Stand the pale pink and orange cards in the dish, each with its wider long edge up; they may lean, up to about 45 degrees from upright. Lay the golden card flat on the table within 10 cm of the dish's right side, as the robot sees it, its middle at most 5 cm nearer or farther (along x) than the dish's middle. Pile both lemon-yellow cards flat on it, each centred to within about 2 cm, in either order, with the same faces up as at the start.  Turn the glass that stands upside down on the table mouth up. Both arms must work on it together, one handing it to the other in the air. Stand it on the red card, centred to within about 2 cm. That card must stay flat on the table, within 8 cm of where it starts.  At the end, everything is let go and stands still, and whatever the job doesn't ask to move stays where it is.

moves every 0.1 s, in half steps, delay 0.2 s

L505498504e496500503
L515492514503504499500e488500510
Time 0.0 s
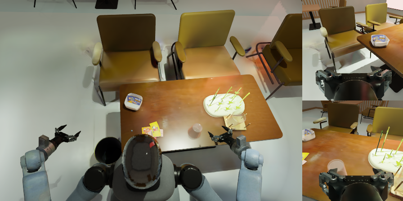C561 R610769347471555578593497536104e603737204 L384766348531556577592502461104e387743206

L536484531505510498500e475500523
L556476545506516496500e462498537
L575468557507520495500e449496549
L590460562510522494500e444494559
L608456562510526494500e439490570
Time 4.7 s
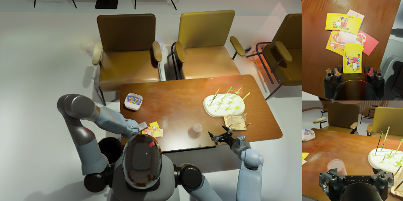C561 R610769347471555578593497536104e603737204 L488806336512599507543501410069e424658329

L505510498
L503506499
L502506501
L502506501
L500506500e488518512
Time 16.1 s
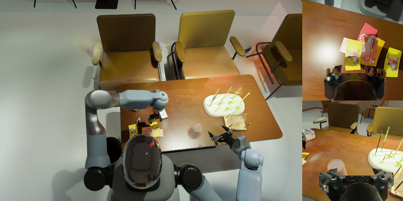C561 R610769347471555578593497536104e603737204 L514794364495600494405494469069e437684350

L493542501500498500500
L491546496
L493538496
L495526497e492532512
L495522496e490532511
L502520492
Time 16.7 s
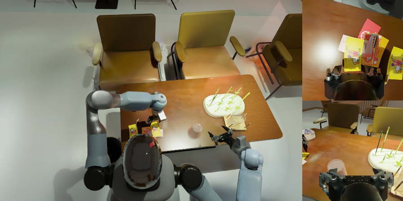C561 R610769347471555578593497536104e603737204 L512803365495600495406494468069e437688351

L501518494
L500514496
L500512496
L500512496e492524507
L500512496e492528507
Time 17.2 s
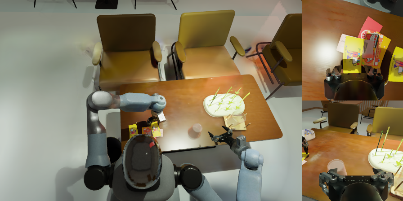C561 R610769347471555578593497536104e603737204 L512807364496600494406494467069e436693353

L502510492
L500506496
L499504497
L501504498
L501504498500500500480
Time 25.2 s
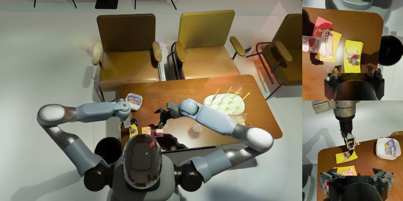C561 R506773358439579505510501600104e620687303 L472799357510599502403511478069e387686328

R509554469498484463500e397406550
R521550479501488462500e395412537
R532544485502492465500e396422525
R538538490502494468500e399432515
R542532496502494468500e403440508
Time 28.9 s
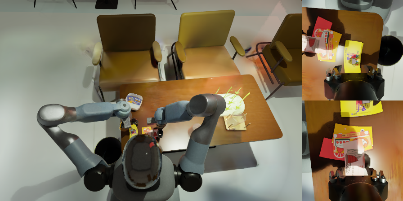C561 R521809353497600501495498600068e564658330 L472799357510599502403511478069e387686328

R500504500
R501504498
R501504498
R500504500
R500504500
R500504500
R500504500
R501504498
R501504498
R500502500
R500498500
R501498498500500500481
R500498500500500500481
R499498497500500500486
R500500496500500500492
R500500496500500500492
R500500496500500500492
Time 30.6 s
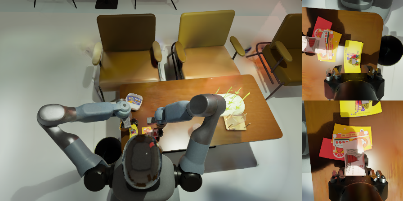C561 R521809353497600502495498600057e565658329 L472799357510599502403511478069e387686328

hold
hold
hold
hold
hold
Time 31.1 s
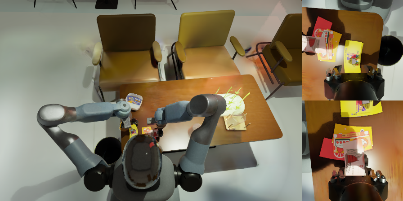C561 R521809353497600502495498600057e565657328 L472799357510599502403511478069e386687327

R496470500501492503490 L506494496501500489460
R492442503502484505490 L512488493500502478460
R491450509504488506490 L508490493499502484465
R488472510505482509490 L508488493499500484484
R483480507505470512490 L516484490500502478494
R483480507507466512490 L513484491500502473500
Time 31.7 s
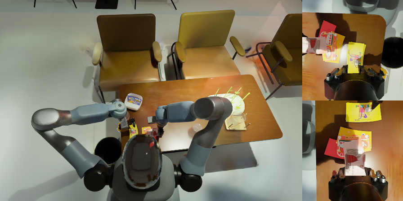C561 R519800352492600502483496599057e569653323 L474797355524597502405524479026e379690322

R484482505507466512490 L515484487498502472500
R484486505506468514490e545510491 L515484487497502474500
R483488507506468514490e546514493 L514484489499502475500
R479488503506466514490 L514484489500502473500
R479488503507466512490 L515486487498502472500
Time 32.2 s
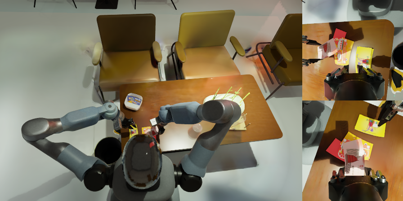C561 R514796354479598504455487588057e576653319 L478791353547588501413546481025e369697311

R482490505507466512490 L515486487498502472500
R483488507506466514490 L514486489498502472500
R484488510506468514490 L513486491497502474500
R484490510506468514490 L512486493499502475500
R483490507506468514490 L512484493500500473500
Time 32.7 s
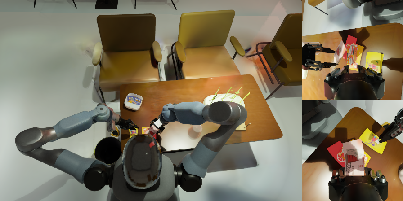C561 R508793353466594500431475568057e582655318 L483787350568574498427566483025e363705302

R484490510507468512490 L512484490497500474500
R491494509504482506490 L504494495498500486500e495506491
R491494509504484506490 L505496498499500488500
R488492505505478509490 L507492495499502484500
R488492507505480509490 L504494495499502484500
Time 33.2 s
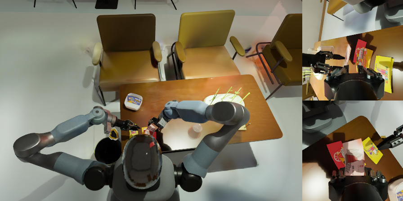C561 R505791353457590494419465547057e586658319 L486782348581558497442580484025e360710297

R492494507502490505490 L500500500497500492500
R495494506503492504490 L503500499499500493500
R493494505505488504490 L505496498500500491500
R490494506504486506490 L504496497498500490500
R492496507502486505490 L504496497498500490500
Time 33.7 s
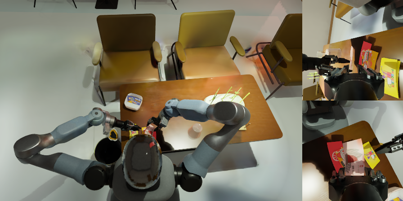C561 R503790354454589491416460537057e588660320 L488781347586550495450585484025e360711296

R494496508502486505490 L504498497498500490500
R495496506503492504490 L501500498499500493500
R497498505
R500498504 Le503492504
Le502492505
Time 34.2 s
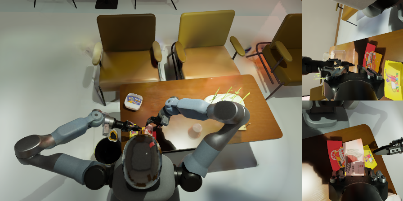C561 R502789354452587488415457529057e589662321 L488780346590544495456588484025e359712295

L498502504
hold
hold
hold
hold
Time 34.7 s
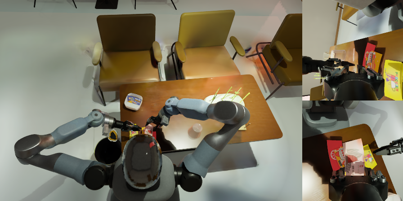C561 R502789354452587489414457529057e589662321 L488780346590544495456588484025e360712296

hold
hold
L516508499502498501500
L529514496
L531516486500500500500
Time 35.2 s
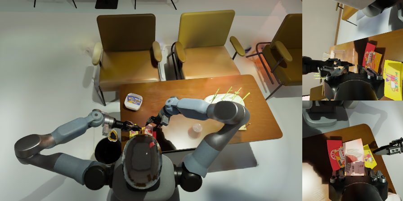C561 R502789354452587489414457529057e589662321 L489780348589545497456588484025e360711297

L523514489
L519512489502498501500
L517510493
L516506490
L512506495
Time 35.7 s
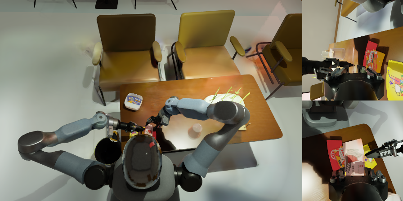C561 R502789354452587489414457529057e589662321 L495783346589545499455588484025e361711301

L510506494
L510506494
L510504494
L509504495500500500500e505490509
L504502495500500500475e504490506
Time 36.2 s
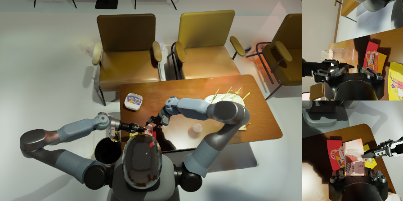C561 R502789354452587489414457529057e589662321 L498785346589545499455588484025e362711303

L501500494500500500475
L502498496500500500486
hold
hold
hold
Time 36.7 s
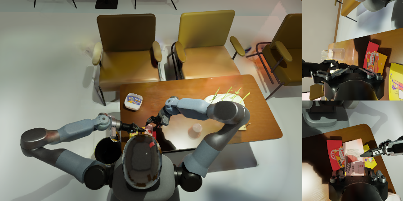C561 R502789354452587488414457529057e589662321 L498785346589545499455588484001e363710304

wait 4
R500500500500500500518
R500500500500500500518
R500500500500500500514
L498502504
L498502504
L498502504
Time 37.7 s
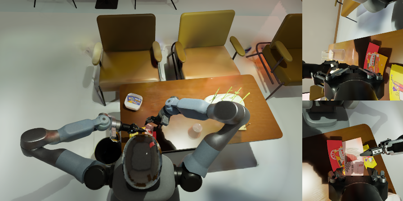C561 R502789354452587488414457529073e589662320 L498785345589545499455588484001e363710304

L498502504
R506488501 L482504527500494504500
R513476502 L468508551498488508500
R513478502 L469506549498490508500
R511484501 L476500544496484513500
R509488500e519506489 L480496546492474521500
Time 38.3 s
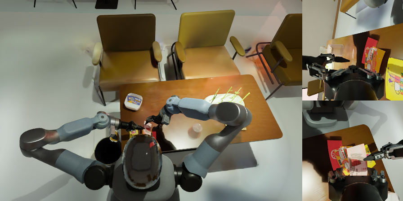C561 R503785355452587489415456528073e591661318 L494786352587549503453586481001e363709303

R508488502e521508490 L482488542493472523500
R504488500 L482488540493474523500
R505490498 L484486541494474522500
R504490500 L483488543494474522500
R505490498 L482488540493474523500
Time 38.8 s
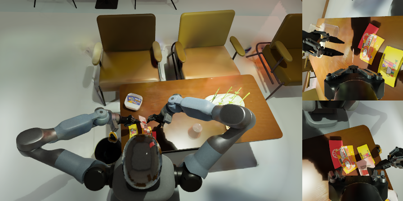C561 R505782355452587489415457528073e594661316 L488785365572566520444573460001e364703304

R507492499e519512494 L483488543493474523500e528450534
R507494499e522514495 L483486543493474523500e535448537
R503494499 L478490545492472525500
R503494499 L481488548493472523500
R503492499 L482488549495474524500
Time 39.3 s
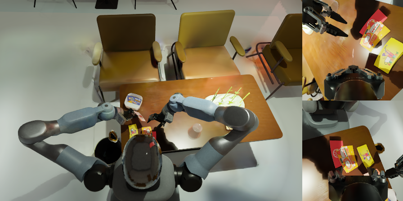C561 R506780355452587489415457529073e597662314 L483784375550582529444556440001e371692312

R503492499 L481488548493472523500
R504494500e517514497 L481488548493472523500
R504494500e521518497 L480488550493472523500
R502494501 L480488550493472523500
R501496498 L482488547494474522500e578444532
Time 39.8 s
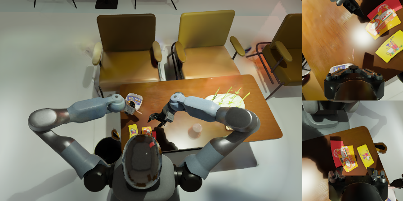C561 R507778356452587489415457529073e599663313 L478782387522592532451539422001e385681323

R501496498 L485490539496478518500e575444524
R501496498 L482490536497482514500
Re515514501 L488494521498490508500
R501498498e518518500 L492496516498492508500e541470502
R501500498 L491498513496490507500e552462503
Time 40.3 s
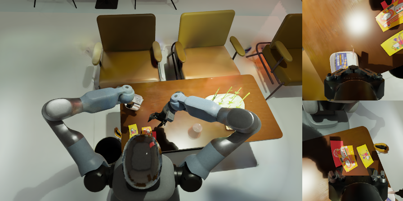C561 R508777356452587489414457528073e601664312 L475780396504595530461529413001e401671330

L489494522498490508500
R503500499 L489496517499492506500
L495498511499494506500
Re513514502 L494500508497494505500e545470495
Re515516501 L496500509497494505500e550464493
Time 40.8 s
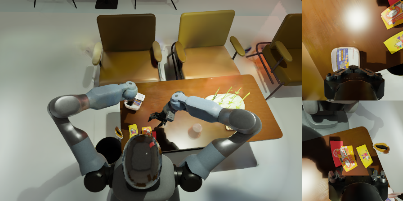C561 R508777356452587489415456529073e603666312 L473779399496596528465525410001e410666331

L488494516501494507500
L493496510
L496498503e516488495
Le514488494
L496498503
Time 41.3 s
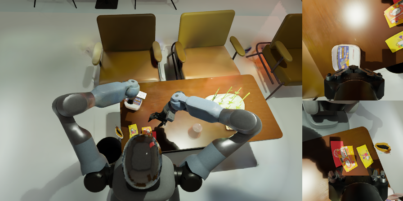C561 R508777356452587488414457528073e604668312 L473780400493596526468523408001e416662331

hold
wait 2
L500526509
L501546516
L498556513
L498534508e525504512
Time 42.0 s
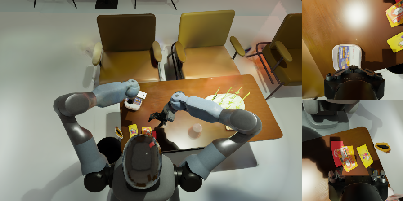C561 R508777356452587489414457528073e604668312 L472783402492596527468524408001e419662332

L500526504e528498507
L498524508
L499526506
L501524503
L501516503
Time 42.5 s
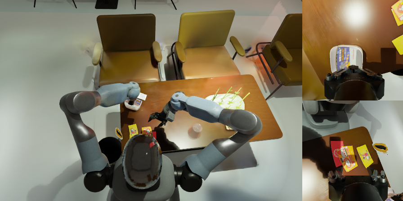C561 R508777356452587489414457529073e604668312 L473791404492596527468523408001e422665335

L499514502
L499514502e514498503
L500514500e516498503
L499510502
L501508503
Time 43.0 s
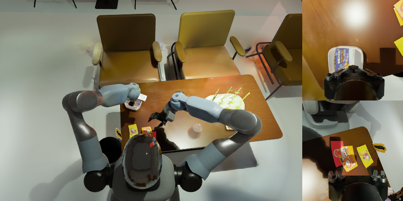C561 R508777356452587489414457529073e604668312 L473794405492596527468523408001e424667337

L502510501
L500508500500500500514
L498504499500500500510
L498504499500500500506
hold
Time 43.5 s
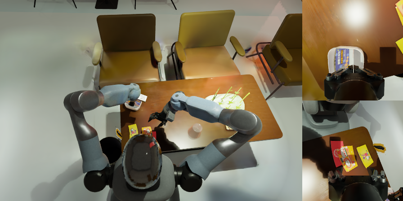C561 R508777356452587489414457528073e604668312 L473795405492596527468524408010e425667338

L499502497
hold
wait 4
R512496526503498504500
R525494554505498504500
R526492566505500504500
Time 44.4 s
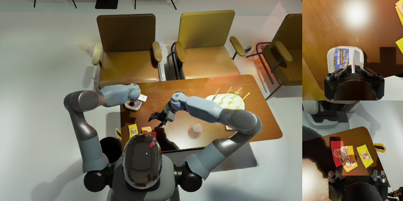C561 R509777357452587489414456527073e605669313 L473796405492596527468523408010e425667338

R518496545
R514496536503500504500e517528506
R513496533505498504500e522532506
R513496533
R507496526
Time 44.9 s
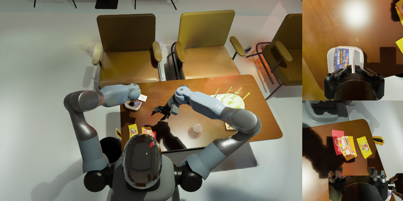C561 R514775369449586491416452525073e607673314 L473796405492596527468523408010e425667338

R507498521502500501500
R505498516e513522504
R504498511501498503500e516526503
R501498512
R502498510
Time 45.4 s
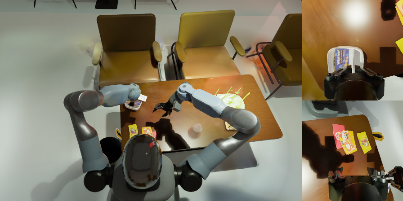C561 R516775374448585492416451524073e609677315 L473796405492596527468523408010e425667338

R502498510
R503498508502500501500e511518501
R501498507e513522500
hold
hold
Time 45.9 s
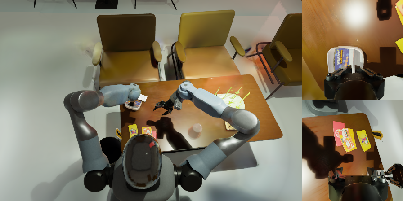C561 R517775376448585493416450523073e610680316 L473796405492596527468523408010e425667338

hold
hold
L499474493
L497446487
L500428487
L503428486
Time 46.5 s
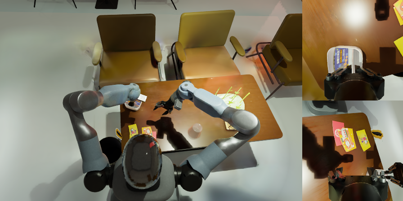C561 R517774377448585493416450523073e611681316 L472791404492596527468523408010e424664335

L519464467496516500540
L532498449491530500540e510482485
L535518437489534504540e509492495
L534518439491536505528
L540518437488536501517
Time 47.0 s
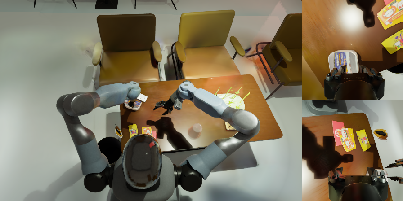C561 R517774377448585493416450523073e611681316 L477784395495597524453519414050e424658329

L538518436487536503508
L538516441489536504500e495512511
L539516439490536502500e490518515
L541520435488534501500
L539518434488534501500
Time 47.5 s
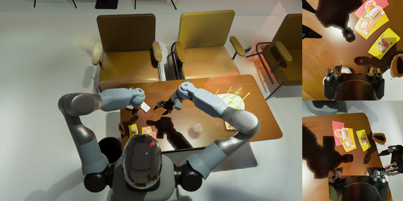C561 R517774377448585493416450523073e611681316 L487788378500599515426510434067e425659331

L538518436488536501500e505518518
L535518437489536504500e502526523
L536518440490534502500
L534516450491528500500
L524512460493522501500
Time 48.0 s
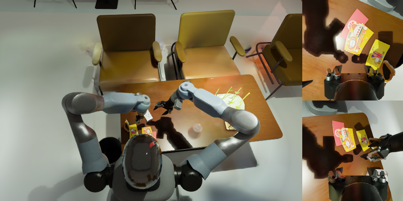C561 R517774377448585493416450523073e611681316 L495792364502600507410504457067e425663334

L513508478495512502500e490528520
L510506480496510503500e485532522
L517506479496512498500
L517506479496512498500
L511506483497510501500
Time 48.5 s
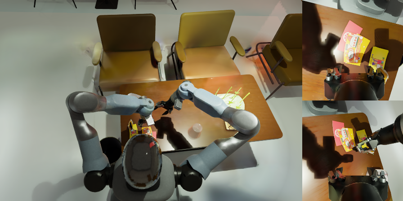C561 R517774377448585493416450523073e611681316 L498794358501600502405502469067e425667338

L509506487497508501500e492526516
L506504487497506501500e484532519
L509504487496504498500
L510502489498506499500
L507504490497506501500
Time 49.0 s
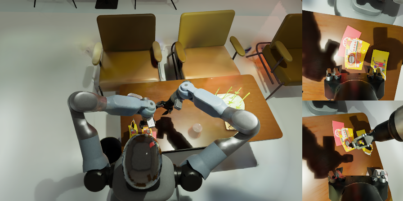C561 R517774377448585493416450523073e611681316 L500795354501600500403501475067e424671341

L504504491497506501500e494524513
L503502495e489522513
L504500497
hold
hold
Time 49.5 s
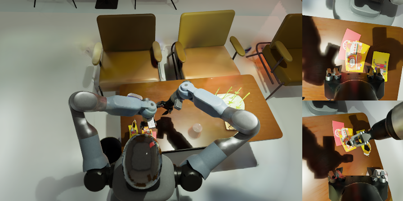C561 R517774377448585493416450523073e611681316 L501795353501600499402501478067e424675343

hold
L499524502
L496542505
L491548500
L493538501
L495530502e492536516
L497524501e488538516
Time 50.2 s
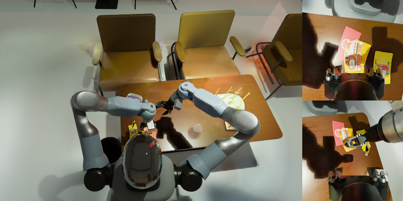C561 R517774377448585493416450523073e611681316 L500803353501600499402501478067e424679345

L502520496
L503516499
L502512501
L500512500
L500510500e489526508
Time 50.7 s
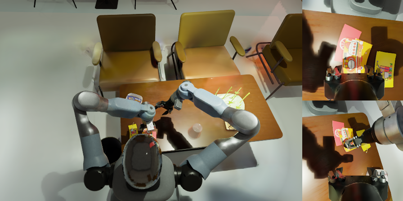C561 R517774377448585493416450523073e611681316 L500807353501600499402501478067e423684347

L500508500e487530509
L504506497
L502506501
L501506503
L500504500
